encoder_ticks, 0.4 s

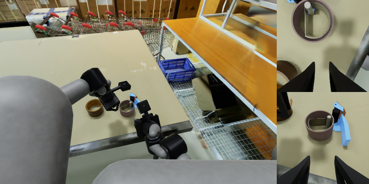R joints 33 17 -41 -139 -17 48 4, 403 55 95, 74 39 -54, 47 -88 0, 37. L joints -20 54 -34 -127 8 72 -42, 458 172 106, 14 -22 -97, -83 -55 0, 21. Torso joints 678. Base. Camera 65 62 624, 69 0 -72, 0 -100 0
2427,2247,1582,462,1859,2596,2095,37,1819,2663,1661,598,2137,2868,1565,21,678,0,0,2048

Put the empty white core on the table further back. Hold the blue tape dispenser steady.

2427,2247,1582,462,1859,2596,2095,38,1819,2663,1661,598,2137,2868,1565,22,678,21,1,2040
